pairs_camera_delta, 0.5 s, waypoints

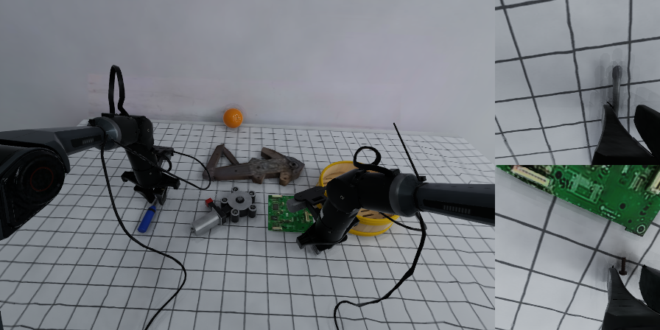R 177 191 538, 5 70 72, 93 -29 22, 22. L -243 90 611, -3 75 66, 99 13 -11, 25. Camera 512, 4 -73 -68

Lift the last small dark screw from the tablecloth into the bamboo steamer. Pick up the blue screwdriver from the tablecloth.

R: position x=-5 y=+2 z=+7 rotation rx=+0.8 ry=-0.4 rz=+0.3 grip=-22 | L: position x=-1 y=+8 z=+9 rotation rx=+0.7 ry=+0.0 rz=+0.0 grip=-25
